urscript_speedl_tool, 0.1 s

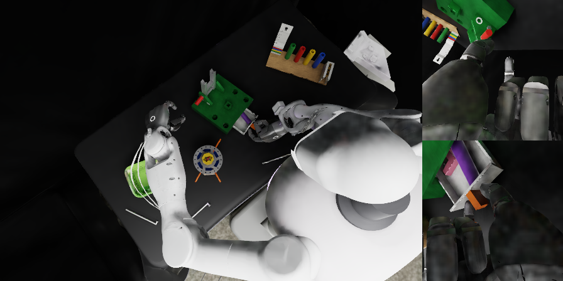R 165 1181 298, -62 62 48, 61 0 79, 25, tips -43 -79 195, -40 -112 195, -22 -78 94, -2 -80 88, 17 -86 79. L -134 1061 323, 37 86 34, -67 0 74, 30, tips -52 77 191, -51 117 191, -27 82 91, -7 83 86, 12 89 76. Camera 1208, -1 98 20, 100 1 0

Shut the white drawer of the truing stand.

speedl(in_tool([0.042, 0.001, 0.052, 0.00, 0.00, 0.00]), a=5) # right
rq_move(178) # right
set_thumb([0.000, 0.000, 0.000]) # right
set_index([0.000, 0.000, 0.000]) # right
set_middle([0.000, 0.000, 0.000]) # right
set_ring([0.000, 0.000, 0.000]) # right
set_little([0.000, 0.000, 0.000]) # right
speedl(in_tool([0.000, 0.000, 0.000, 0.00, 0.00, 0.00]), a=5) # left
rq_move(175) # left
set_thumb([0.000, 0.000, 0.000]) # left
set_index([0.000, 0.000, 0.000]) # left
set_middle([0.000, 0.000, 0.000]) # left
set_ring([0.000, 0.000, 0.000]) # left
set_little([0.000, 0.000, 0.000]) # left
